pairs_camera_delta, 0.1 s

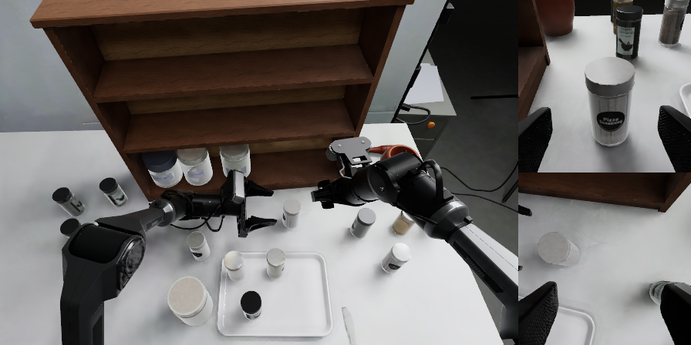R 173 43 663, -12 16 98, 98 -15 14, 73. L 25 89 790, 96 11 25, 5 83 -56, 75. Camera 778, -2 -58 -81

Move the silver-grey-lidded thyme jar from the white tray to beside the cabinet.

R: rotation rx=+0.0 ry=+0.1 rz=+0.0 grip=+1 | L: position x=+6 y=+6 z=+3 rotation rx=-0.8 ry=+2.2 rz=+2.8 grip=-1
